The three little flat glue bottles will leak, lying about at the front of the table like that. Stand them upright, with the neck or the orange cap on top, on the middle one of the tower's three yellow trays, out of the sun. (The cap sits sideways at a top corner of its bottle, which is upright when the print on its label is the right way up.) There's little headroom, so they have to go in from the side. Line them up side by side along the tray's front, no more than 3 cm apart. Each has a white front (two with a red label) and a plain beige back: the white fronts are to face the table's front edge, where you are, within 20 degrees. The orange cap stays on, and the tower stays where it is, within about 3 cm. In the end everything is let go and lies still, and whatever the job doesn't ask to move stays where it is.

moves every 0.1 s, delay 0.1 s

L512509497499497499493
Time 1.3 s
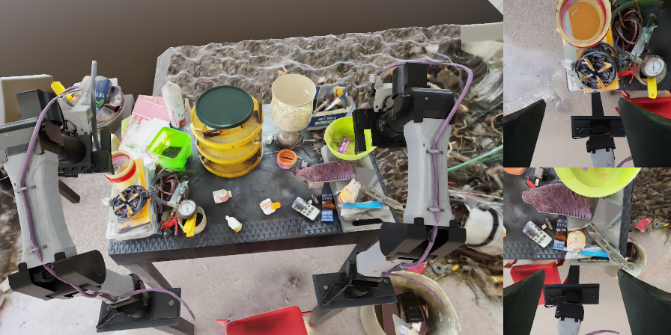C557 R577661365499590544600498507087 L399660349493588548599502511087

L524518495497494497493
L532521492498491496500
L522509492501490498500
L521508491502488498492
L524511492501487498492
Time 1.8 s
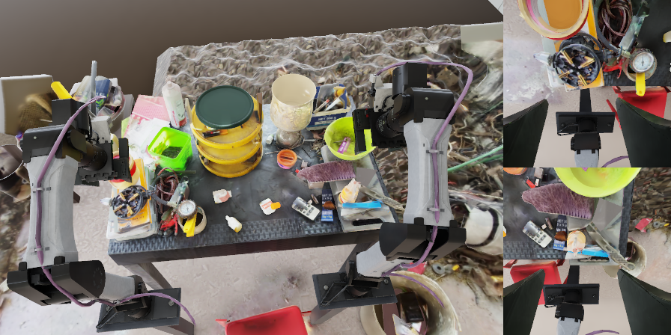C557 R577661365499590544600498507087 L409669348495591541599498515079

L530518490499487497500
L520511493501488498500
L520511494501487498493
L523513494502487498493
L530518492501486497500
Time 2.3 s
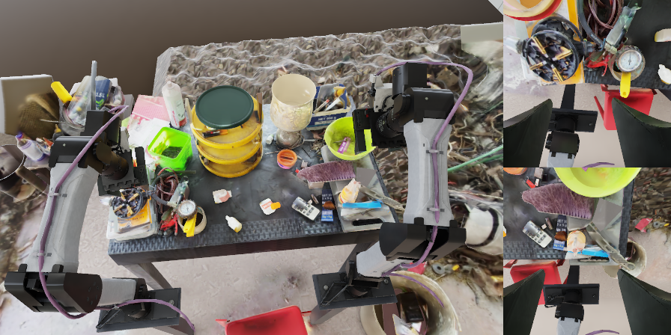C557 R577661365499590544600498507087 L420677345494593536597496525069

L520511494501488498500
L520511495501487497492
L523513495502486497492
L530519493500486496495
L520511495501488497500
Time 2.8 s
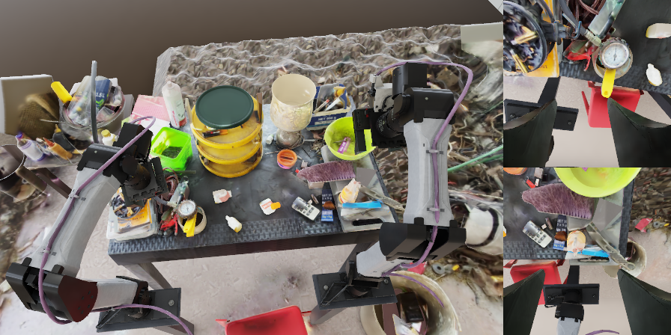C557 R577661365499590544600498507087 L432686341494595531593495536060

L520511496501487497492
L524515497501487497493
L531521495500487497500
L521515497500488498500
L521517498499487498492
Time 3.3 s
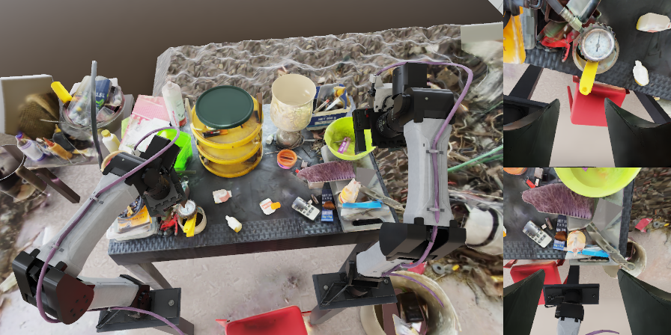C557 R577661365499590544600498507087 L443693338495596528589492546053

L525520498499487497492
L531525496498487497500
L522518497498489498500
L522517497499488497493
L526519497499488497493
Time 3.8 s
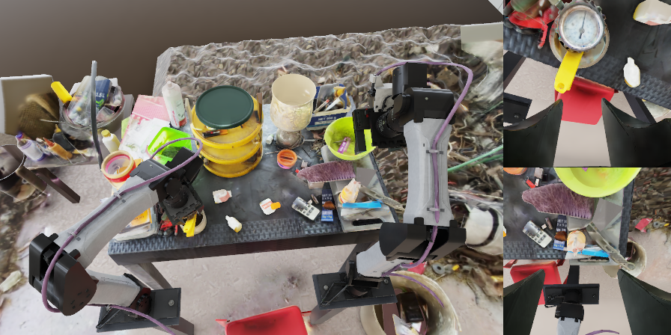C557 R577661365499590544600498507087 L454701336495597523582491556044

L532524494497487496495
L523519496498489498500
L524519496498489497492
L526519496498489496493
L527521495497489496500
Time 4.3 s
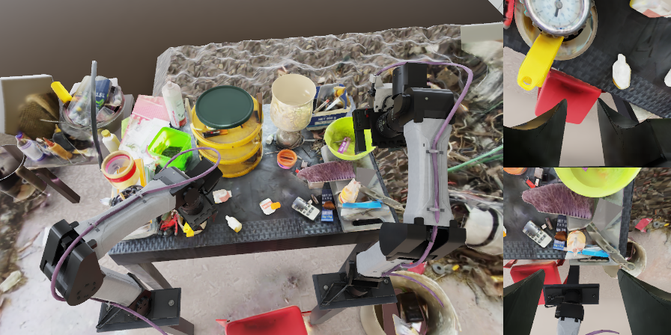C557 R577661365499590544600498507087 L464709334495598521575490565033

L523519494496490497500
L518517497496492499500
L513516499496495500500
L510514501496496501500
L509510502497498501500
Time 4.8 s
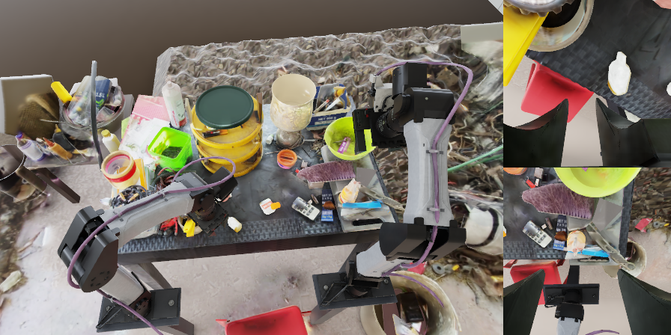C557 R577661365499590544600498507087 L471718333493599515569494572032

L510507503
L511504504499499499500
L512502505
L512502506500499499500
L513500507
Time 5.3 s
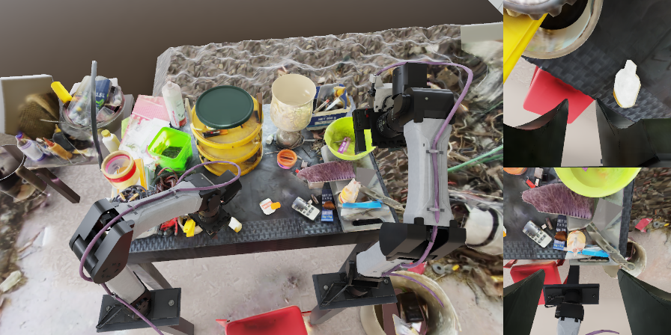C557 R577661365499590544600498507087 L471723332489599510568500574032

L512497507
L511495506502499497500
L511493507502500497500
L511493507502500497500
L510493506502500497500
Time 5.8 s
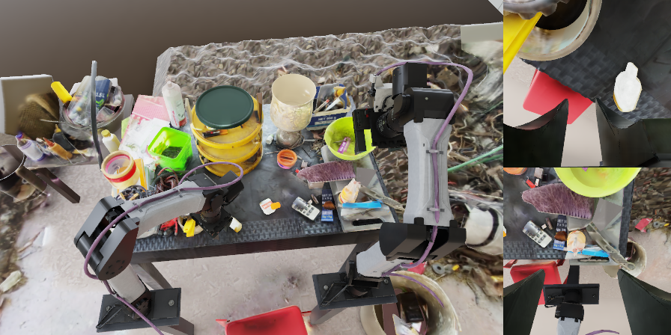C557 R577661365499590544600498507087 L472724332488599509567501574032

L509494505502500497500
L507495504
L505497503
L503498502
hold
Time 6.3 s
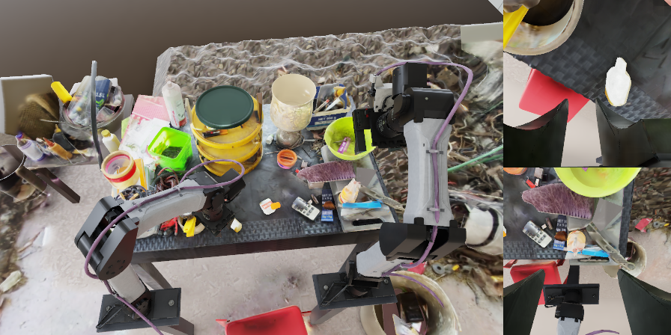C557 R577661365499590544600498507087 L474723333491599511567498574032

hold
hold
L503507501498500502500
L505513501496501503500
L506513502497501503500
L506508504
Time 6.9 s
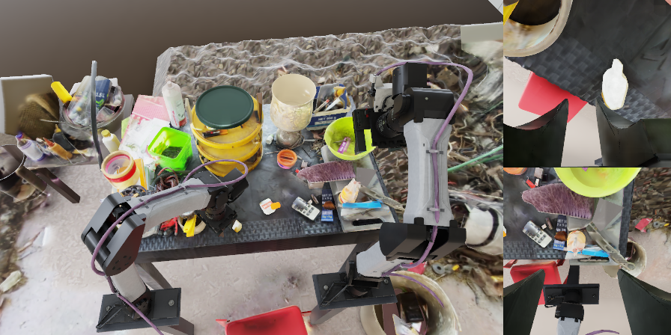C557 R577661365499590544600498507087 L475725334489599508568501574032

L509500508
L511496511502500499500
L510496512502500498500
L509496511
L510498512502500499514
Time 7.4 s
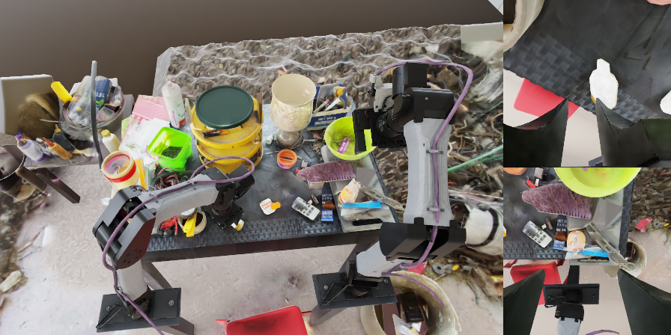C557 R577661365499590544600498507087 L480725338490599510568499573032

L510499513501500499514
L508500511501500499508
L507500510501500500517
L505500508501500500517
L504500507500500500510
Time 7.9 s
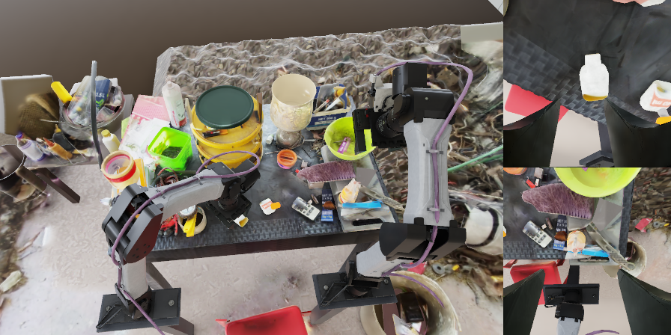C557 R577661365499590544600498507087 L485724343493599512568496573056

L503501506
L503501506500500500500
L502501506
L500501504
L498501502
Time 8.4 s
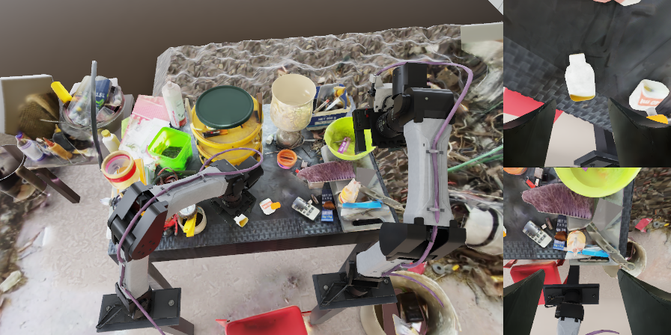C557 R577661365499590544600498507087 L488724345494599513568495573061

L497501500
L496501500
L496501500
L496501500
L498501500
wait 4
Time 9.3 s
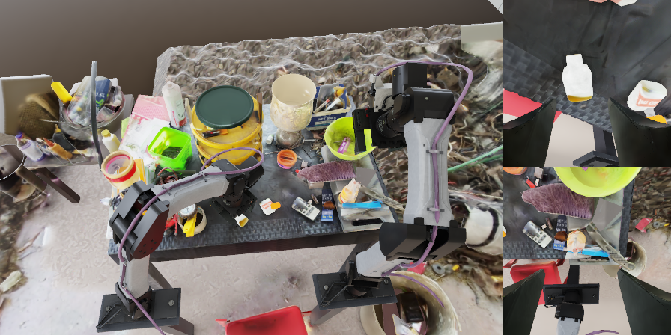C557 R577661365499590544600498507087 L488725346494599513568495573061

L498504502495497496500
L497508504490494493500
L496514503488494493500
L497518501488495495500
L499515497491498498500
L500512496494499499500
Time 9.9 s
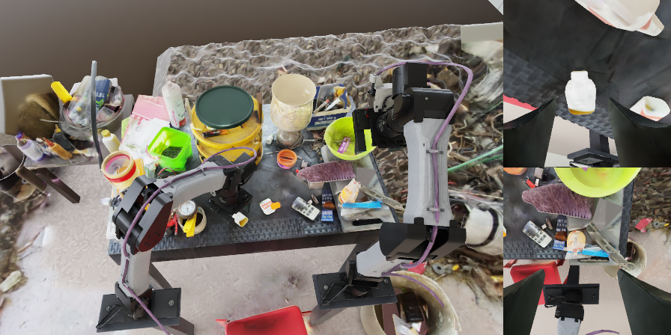C557 R577661365499590544600498507087 L486730346497600499562502578061

L501505499
hold
hold
hold
L500501502
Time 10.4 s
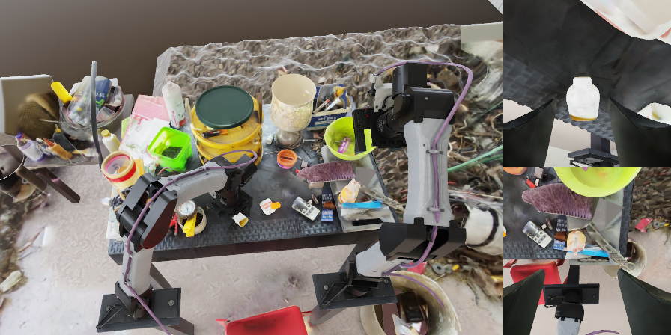C557 R577661365499590544600498507087 L487731346497600497562504578061

L499501501500500500493
L499501501500500500493
L500500501500500500495
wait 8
L500501500500500500492
L500500500500500500492
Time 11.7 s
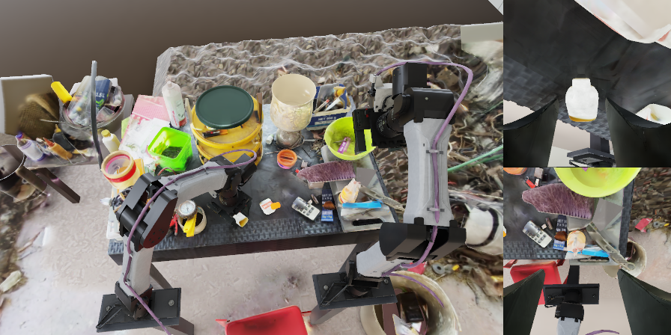C557 R577661365499590544600498507087 L486731346498600497562504578053

L500500499500500500495
L500500500
hold
hold
L500500499500500500471
L500500499500500500471
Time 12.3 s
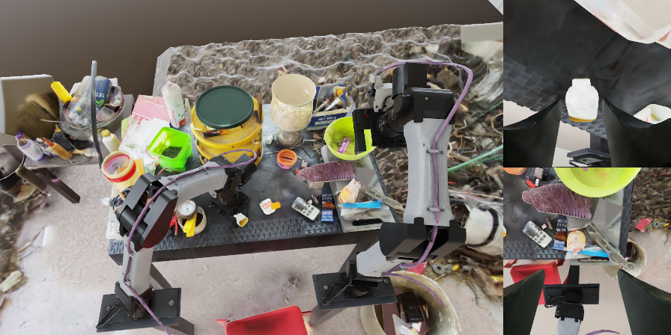C557 R577661365499590544600498507087 L486732346498600497562504578041

L499500499500500500484
L499500499500500500486
L499500499500500500486
L499500499500500500486
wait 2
L499482500
L499463500501501500490
L503458508508504502490
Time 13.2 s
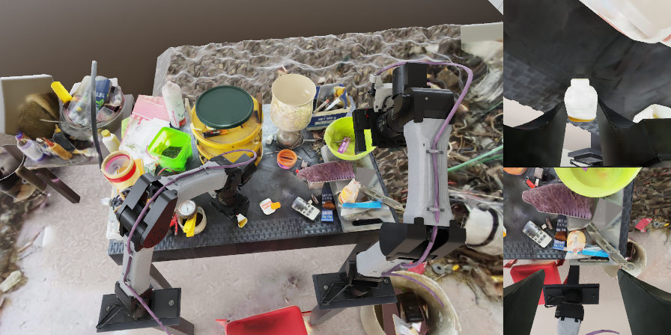C557 R577661365499590544600498507087 L485730345496600495562507578033

L509459518516507502490
L508466520522510505490
L505471520524512508490
L504473521526512510490
L503473525528512510490
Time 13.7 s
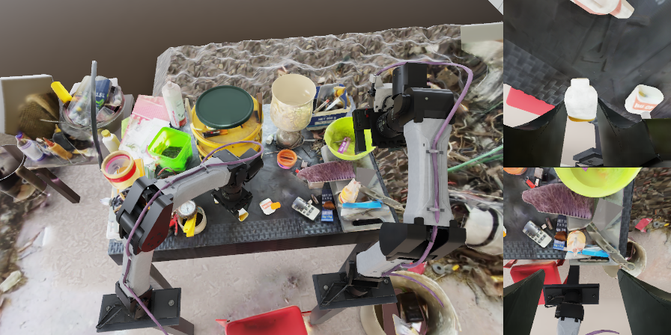C557 R577661365499590544600498507087 L487723348490599509569501573033

L503471526529512511490
L502469525529513511490
L501470525529513512490
L499470524529512512490
L495472521527512514490
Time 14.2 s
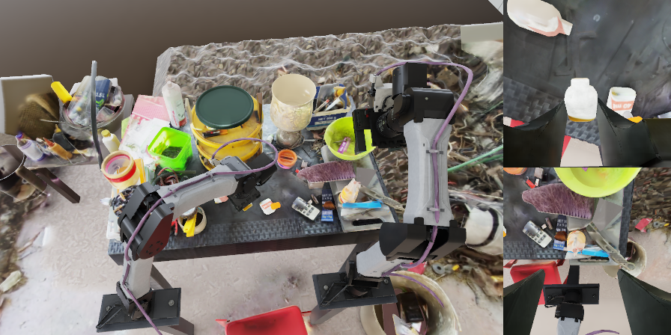C557 R577661365499590544600498507087 L491719357485590541581487558033

L493475518526511516490
L493475518527511516490
L493474517527511516490
L491472516526511517490
L491471515526511517490
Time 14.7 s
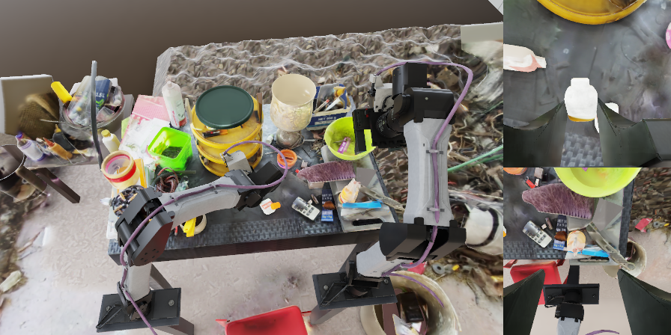C557 R577661365499590544600498507087 L494715364484571569590482539033

L490471514526511518490
L489472512525510519490
L489474511524510521490
L488475510523509522490
L488477508522508523490
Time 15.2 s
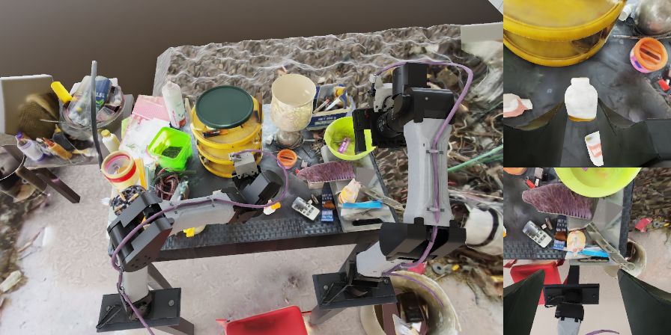C557 R577661365499590544600498507087 L497709373492541591596480518033

L488479506521508524490
L489481506519508525490
L490489507517507527490
L491500509510503524490
L493513509502501521490
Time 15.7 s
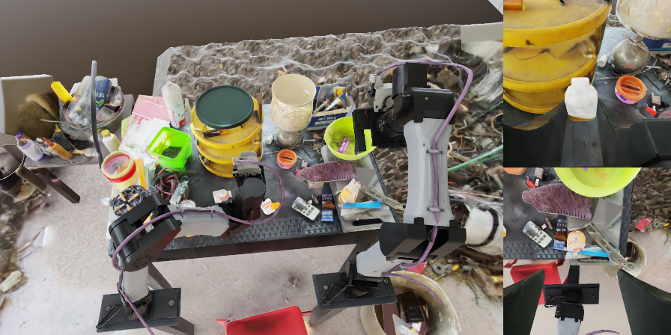C557 R577661365499590544600498507087 L498698379500507600599488501033

L493514510499499515490
L496505510501499507490
L500500510502499503490
L503498510
L504496511
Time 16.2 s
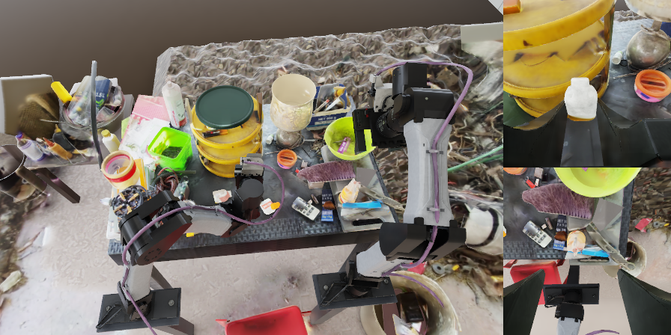C557 R577661365499590544600498507087 L495703382497506600600504502033

L505494512502499499490
L505493510
L505495506
L504495504
L504494504
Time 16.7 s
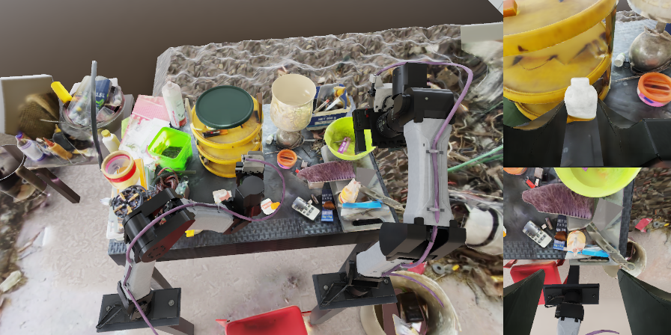C557 R577661365499590544600498507087 L495703384496506600600504503033

L504494504
L504494504
L503496503
L502498501
hold
hold
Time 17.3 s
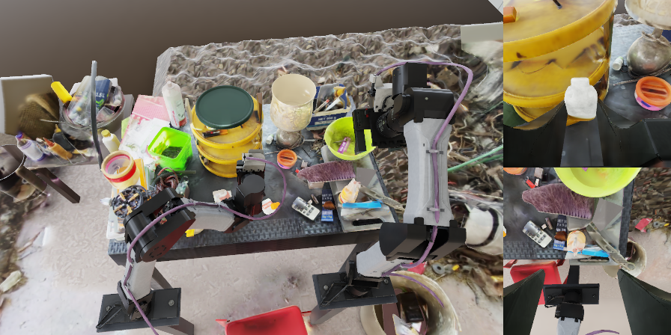C557 R577661365499590544600498507087 L496702385496504600600503504033

hold
L500500505501499499490
L500499510502498499490
L499500509
L499501504
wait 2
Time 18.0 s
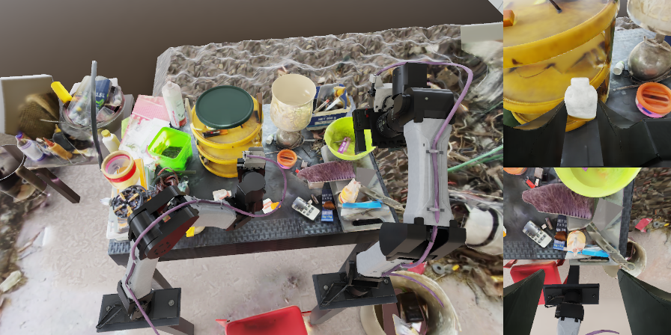C557 R577661365499590544600498507087 L496702388495503600600502505033

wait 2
L498500510500497499490
L496500520501495498490
L494500519501495498490
L493504518500495499490
L495504516500496499490
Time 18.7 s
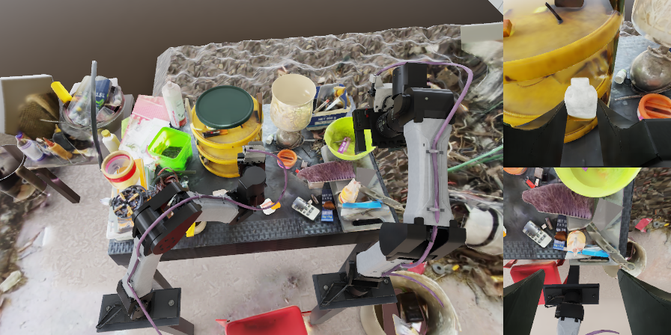C557 R577661365499590544600498507087 L496701393491501600600500509033

L496503514500497499490
L495505512500497499490
L496505510
L496505509500497500490
L496504508
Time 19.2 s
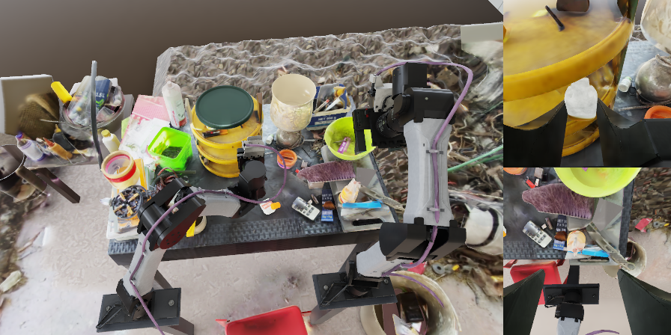C557 R577661365499590544600498507087 L495702399488501599599499512033

L496504508
L496504508500498500490
L496505508500497500490
L498504506
L498503503
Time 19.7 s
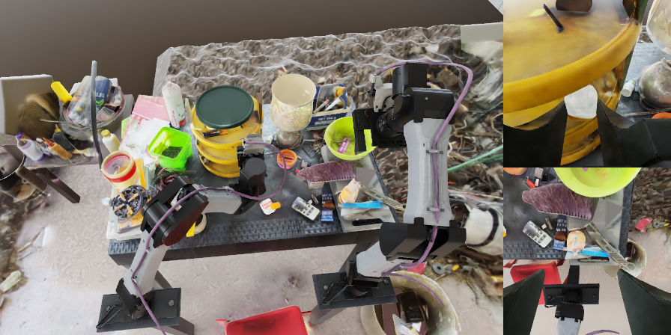C557 R577661365499590544600498507087 L494703402486500599599499514033

L497503501
L497502500
L497503500
L497502500
L498502500
L498502500
L498502500
L498502500
L498502500
L498502500
L498502500
L498502500
L498502500
L499502500
L499502500
L499502500499500500520
L499502500499500500520
